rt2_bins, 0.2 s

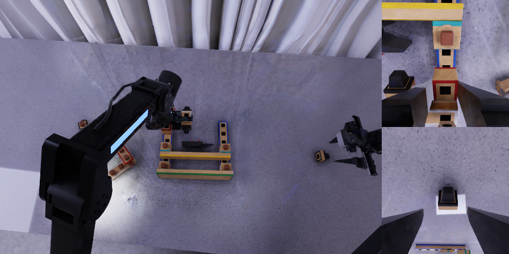R 373 -437 60, 2 48 -88, -100 2 -2, 58. L 454 91 57, 13 0 -99, 1 100 0, 31. Camera 150 -6 709, 42 3 -91, 2 -100 -2

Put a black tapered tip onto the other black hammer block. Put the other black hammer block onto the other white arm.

0 128 128 128 128 128 128 79 128 128 128 128 128 128 202
